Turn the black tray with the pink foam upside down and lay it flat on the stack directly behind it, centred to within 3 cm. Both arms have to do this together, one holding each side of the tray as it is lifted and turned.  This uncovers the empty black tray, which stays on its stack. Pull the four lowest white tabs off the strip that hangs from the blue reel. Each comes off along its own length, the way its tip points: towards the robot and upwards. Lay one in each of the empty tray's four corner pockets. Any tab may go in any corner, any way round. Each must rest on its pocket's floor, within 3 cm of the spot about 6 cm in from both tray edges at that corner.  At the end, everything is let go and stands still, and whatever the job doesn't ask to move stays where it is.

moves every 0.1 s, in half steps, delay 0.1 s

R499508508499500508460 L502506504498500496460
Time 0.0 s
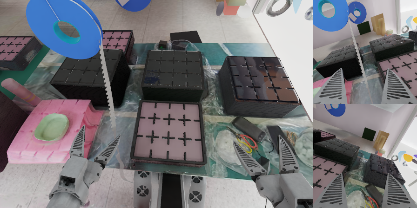C559 R576618283509535593595469502119e537585125 L443620294506538592594530481119e381558159

R498516516500500516460 L505512508497500494460
R499528534499502534460 L505520514497498492460
R499540548499502548460 L509528515495498486461e512540499
R498544562499502556470e510602602 L512536525492498483471e512550503
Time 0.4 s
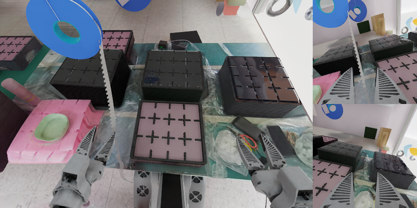C559 R574624287502538592599488503054e536593132 L444623296508540592595524481053e382561160

R497548569500502562494e519598613 L513544533490498477494
R495550571500500564500 L518548540492498475500
R495550573500502564500 L518554540489496473500
R493548575500502566500 L518552544489496471500
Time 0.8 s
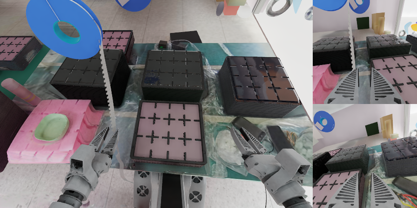C559 R572635300485537592594533502034e538610154 L448634301514545588598505482034e384571163

R491548575500500566500e527546614 L520552546489498471500
R491548575498500566500e536536603 L520554544489498471500
R499554570496502565500 L518554544489496471500
R497552571498502564500 L518554544489496471500
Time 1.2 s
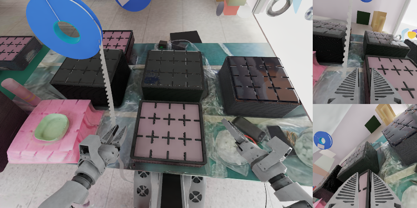C559 R570649315468526591563577500034e543620179 L454648310524550583597479485034e386583170

R491548573500502566500 L520554546491496471500
R491550577500500564500e551508594 L518550542491496473500
R492550581500500562500e563502592 L514542541492496475500
R492558589498500540500 L511532533492498481500
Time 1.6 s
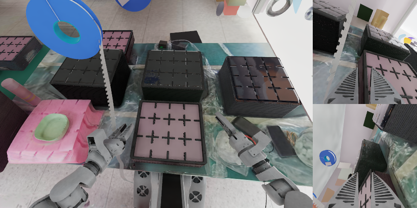C559 R567661329460510591521598499034e550621199 L458659317532550580591459489034e390592176

R487552598500500524500 L510526525494498484500
R483534578501500512500 L510520517497500488500
R489518553 L507516513497500490500
R491506527 L505508508
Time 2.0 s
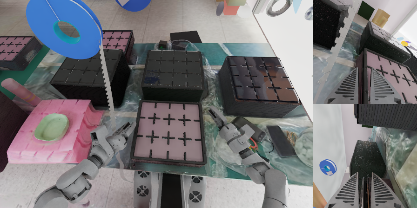C559 R566669343460505592509600498034e557619213 L459663321536550579587452491034e392596180

R493500511 L504502502
R494500503 L504502500
R494500503 L504502500
R492500503 L504502500
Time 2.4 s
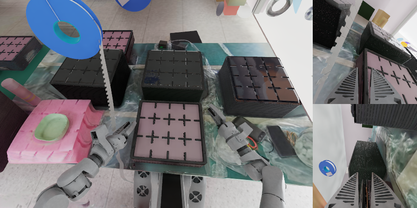C559 R566670345461505592509600498034e558618216 L459664322536550579587451491034e392596180

R492500501 L506502497
R492500501 L506502497
R492500501
R492500501
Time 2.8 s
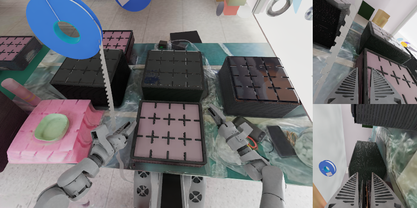C559 R566670345461505592509600499034e558618216 L460664322536550579587451491034e392596181

R492500501
R496500500
hold
hold
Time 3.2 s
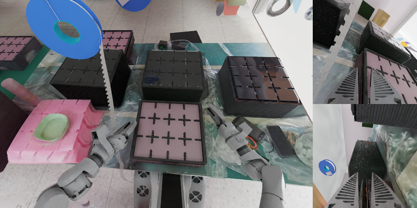C559 R565670345460505592509600499034e557618216 L460664321537550579586450491034e392597181

hold
R492500501 L510510499
R488500501 L520520498
R480502502 L526512502
R474506500 L533500505
R476506500 L537494505
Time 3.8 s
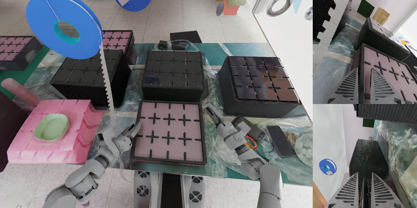C559 R561669346460504592510600499034e556618215 L467668320537551578586450491034e395600182

R482506500 L539492504
R490508499 L534492503
R496508496 L530492503
R498506496500500500465 L515492505
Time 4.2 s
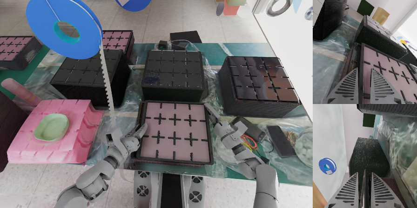C559 R560669347460504592510600499035e554618215 L475668319537551578586450491035e397603183

R498506496500500500465 L501492506
R498504496498498500482 L483490508
R498504496498498500483 L469484509
R496504484500500500483 L472484505505500489507
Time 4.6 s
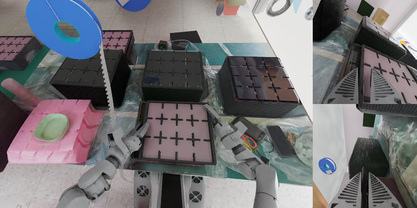C559 R559669346460505591510600499018e554619214 L473665321537549579586450491035e398603182

R495502472 L482488498510502479507
R493492444506500499490 L476490500515502466500
R491480423510500501490e486518419 L476486500518504456500
R489472409516500500490e489516407 L470486503520502452500
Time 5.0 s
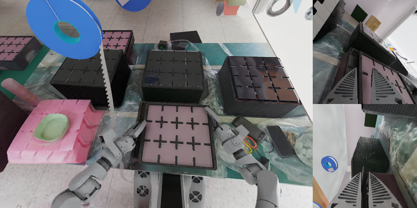C559 R558666337459500591510599504018e552620206 L472661320551530581570432481040e398602180

R497470402520500498490 L468484505521502450500
R497462406528500497490 L471482509522502454500
R495456410534502497490 L475484510518502458500
R498474432526502498490 L481488510513500471500
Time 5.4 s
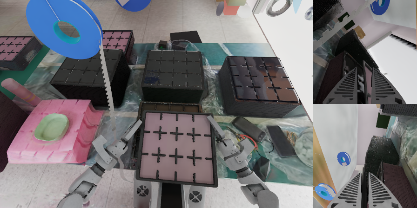C559 R556656319459481590513596526018e551622192 L468657320559499581542415468040e402606183

R498486454518500498490 L487492509510500481500
R500494478510500499490e515502487 L493496507505500491500
R501502492e511502489 L493500507
R508506495 L496500504
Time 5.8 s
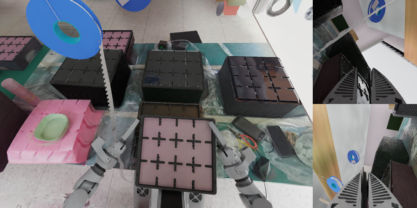C559 R555654314459474587513593534018e551622189 L467656321559490580534413464040e405609187

R506504497 L496500502
R506502499 L496500502
R506502499 L496500500
R506502499 L496500500
R506502499 L496502502
R506502499 L496502500
R504502498 L496502500
L496502500
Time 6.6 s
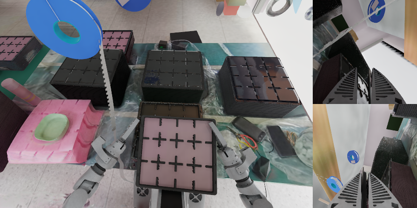C559 R556654313459474588513593534018e552622188 L467656321559490580534413464040e405609187

L496502500
L496502500
L496502500
L510502501
L524502500
L542500498
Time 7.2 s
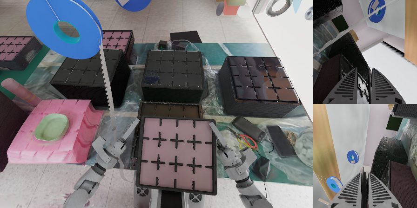C559 R556654313459474588513593533018e552622188 L469656321559490580535413464040e406610187

L550498497
Re515500489 L546498498
Re517502486 L538498498
R498508498 L520498498500500500493
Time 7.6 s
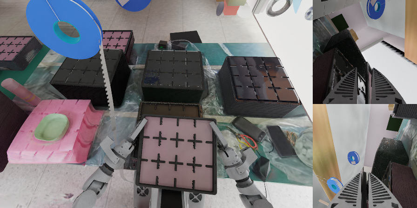C559 R557654314460474588513593534018e553622187 L478656321559491580535413465040e409612186

R496504498 L506498499500500500493
R494502501 L500500500500500502486
R494500501 L500500500500500502486
R492490499500494496490 L499488494502504502486
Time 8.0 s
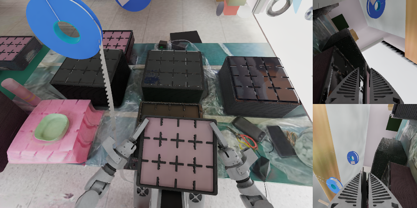C559 R557654313460474588513593533018e555622185 L479656321558491581535413465021e409612186

R488478497499490490490e524500474 L499476490500506502488
R485456491500484480490e538498460 L497450490500514504488
R485440485501478472490 L499434488503520506489
R482416484507472465490 L497412486507528509493
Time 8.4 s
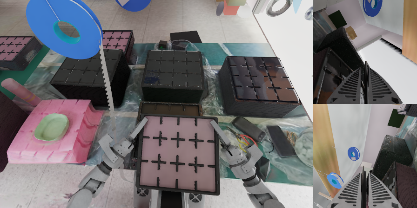C559 R555645313449479583521591536018e561622181 L479646319565491575533414461018e402607186

R484402481510468459490 L496398484511532515493
R492398481516472454490 L500388478520536520493
R498398482522476454490 L500390476526536524490
R498412484526478455490 L498394482533532527490
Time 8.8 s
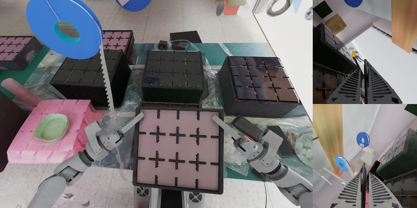C559 R550625309430486570533580549020e574620179 L477628316580492559532422446019e391597191

R503418488530480455490 L499400486537528529490
R508422497534482455490 L499412490539526530490
R510426503536482454490 L499422494539524532490
R513436509536486454490e579462529 L500422498541520534490
